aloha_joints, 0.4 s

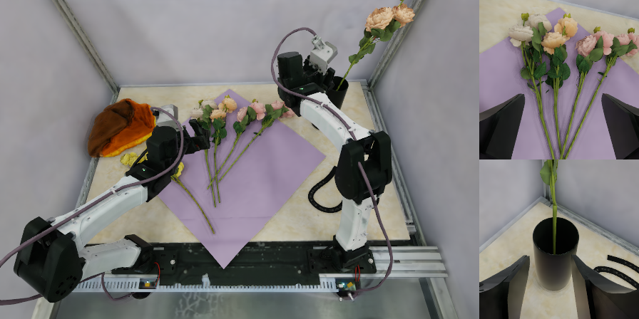R joints 22 112 99 -15 73 26, 508 -280 260, 58 -80 -15, -81 -59 3, 45. L joints -29 69 40 11 -18 -25, 360 146 194, 94 -18 -28, -8 -94 32, 88. Camera -112 -20 851, 49 3 -87, 0 -100 -3
[-0.509, 1.199, 0.703, 0.200, -0.319, -0.436, 0.99, 0.382, 1.960, 1.721, -0.254, 1.276, 0.449, 0.50]

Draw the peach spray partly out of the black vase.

[-0.509, 1.199, 0.703, 0.200, -0.319, -0.436, 0.99, 0.235, 2.170, 2.015, -0.281, 1.241, 0.223, 0.45]
